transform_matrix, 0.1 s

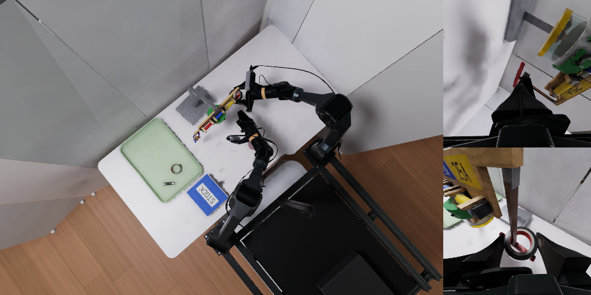R 439 -164 149, 62 61 -49, 69 -72 -1, 60. L 363 -127 138, 93 -24 -27, 35 43 83, 0. Camera 179 144 1284, 10 -9 -99, -65 -76 0
right matrix: 0.364 0.693 0.622 0.439 0.333 -0.721 0.608 -0.164 0.870 -0.014 -0.493 0.149; gripper: 0.060
left matrix: 0.082 0.351 0.933 0.363 0.870 0.431 -0.239 -0.127 -0.486 0.831 -0.270 0.138; gripper: 0.000

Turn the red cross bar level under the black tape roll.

right matrix: 0.365 0.692 0.623 0.435 0.320 -0.721 0.614 -0.158 0.874 -0.025 -0.485 0.140; gripper: 0.020
left matrix: 0.082 0.349 0.933 0.363 0.870 0.431 -0.238 -0.127 -0.485 0.832 -0.269 0.138
